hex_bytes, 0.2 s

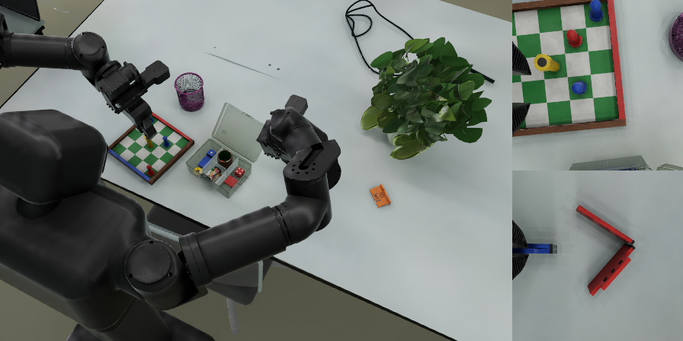R 113 1184 734, 27 95 17, 86 -16 -49, 4. L -304 1111 789, 8 99 6, 70 -2 -71, 25. Camera 1236, 0 86 51, 100 0 0

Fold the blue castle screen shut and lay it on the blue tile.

8017FB7FD800800800FFF800800800800800800BCE
